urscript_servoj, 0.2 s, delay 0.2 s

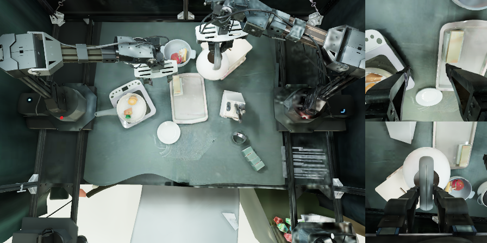R joints -23 6 -9 1 92 62, 142 -106 246, -1 0 -100, -11 99 0, 20. L joints 14 10 15 1 64 -85, 88 96 105, 1 -2 -100, 13 -99 3, 54. Camera -230 1 946, 18 1 -98, 1 -100 -1
servoj([-0.4049, 0.1031, -0.1588, 0.0166, 1.6102, 1.0757]) # right
rq_move(175) # right
servoj([0.2436, 0.1660, 0.2618, 0.0130, 1.1111, -1.4853]) # left
rq_move(34) # left

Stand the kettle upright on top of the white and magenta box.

servoj([-0.5919, 0.0807, -0.1607, 0.0185, 1.6258, 0.8991]) # right
rq_move(255) # right
rq_move(29) # left
